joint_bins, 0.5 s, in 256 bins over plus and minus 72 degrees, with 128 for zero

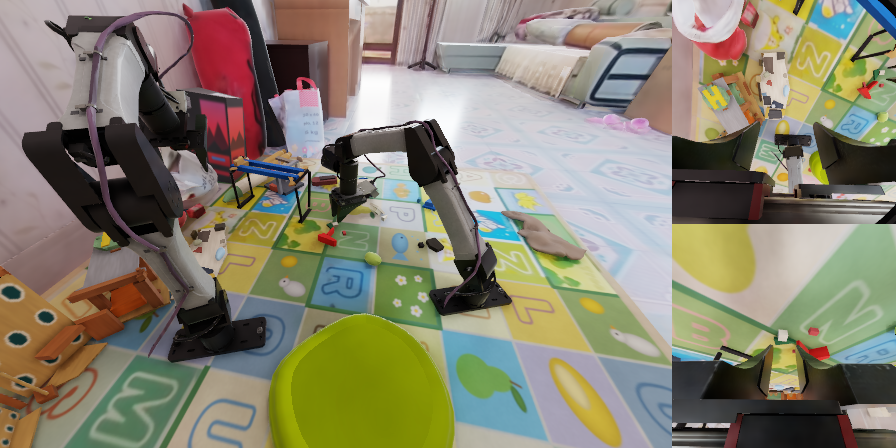R joints 35 131 111 -71 0 108, 354 -25 44, -1 0 -100, -96 -28 1, 35. L joints 11 85 110 -88 4 9, 270 356 300, 45 2 -89, 3 -100 -1, 87. Camera -300 100 550, 76 -14 -63, -17 -98 0

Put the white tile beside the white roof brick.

128 128 126 130 128 130 101 128 128 128 128 128 128 255
